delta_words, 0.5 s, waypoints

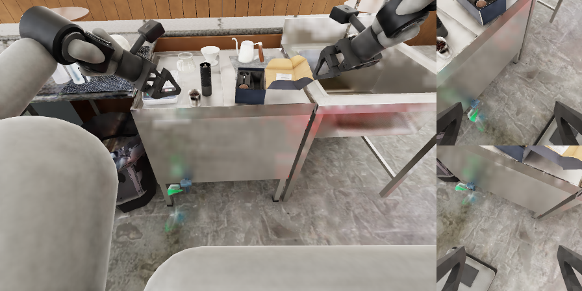R 281 266 520, -28 82 50, 89 2 46, 89. L -135 279 494, 57 67 48, 66 -2 -75, 89. Base. Camera 550, -1 72 70, 100 2 0

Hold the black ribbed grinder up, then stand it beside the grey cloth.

R left 29 up 1 near 12 tipaway 5 ccw 17 tipleft 4 L up 10 away 1 tipaway 1 cw 2 B500500500
